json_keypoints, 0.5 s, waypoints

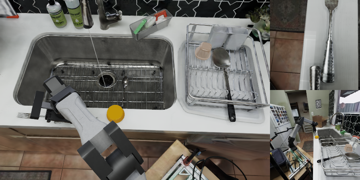R 507 30 261, 33 40 -85, 75 -66 -2, 8. Camera 150 0 1001, 33 -31 -89, -69 -73 0
{"arm": {"points": [467.6, -18.1, 364.0, 496.9, 39.2, 261.7, 517.9, 20.8, 261.2]}}

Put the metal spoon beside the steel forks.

{"arm": {"points": [462.9, -13.7, 367.7, 484.0, 51.8, 266.4, 521.9, 19.4, 265.5]}}
